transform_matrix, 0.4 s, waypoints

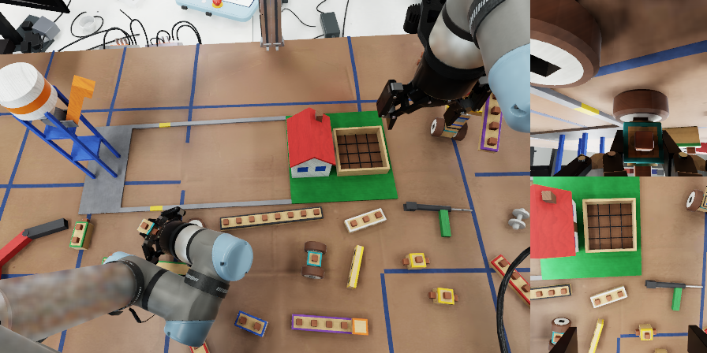R 502 -246 335, 2 -4 -100, 1 -100 4, 87. L 413 300 45, 34 74 -58, -91 42 0, 32. Camera 192 -19 828, 41 5 -91, 0 -100 -5
right matrix: 1.000 0.009 0.019 0.502 0.010 -0.999 -0.042 -0.246 0.018 0.042 -0.999 0.335; gripper: 0.087
left matrix: -0.241 -0.909 0.340 0.413 -0.523 0.417 0.743 0.300 -0.817 0.002 -0.576 0.045; gripper: 0.032

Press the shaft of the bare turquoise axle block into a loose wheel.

left matrix: -0.242 -0.910 0.337 0.412 -0.524 0.415 0.744 0.301 -0.817 0.004 -0.577 0.041; gripper: 0.000
